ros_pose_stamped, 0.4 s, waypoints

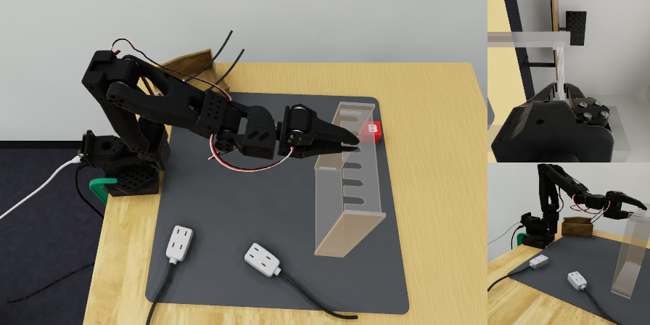R 299 -73 190, 97 -24 -1, 1 1 100, 7. Camera 151 -293 578, 3 45 -89, 100 -7 0
pose: {position: {x: 0.2995, y: -0.0728, z: 0.1902}, orientation: {x: 0.556, y: 0.442, z: 0.431, w: 0.556}}
gripper: {position: 0.0068}

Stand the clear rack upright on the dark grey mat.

pose: {position: {x: 0.2996, y: -0.0708, z: 0.1862}, orientation: {x: 0.551, y: 0.444, z: 0.434, w: 0.558}}
gripper: {position: 0.0225}
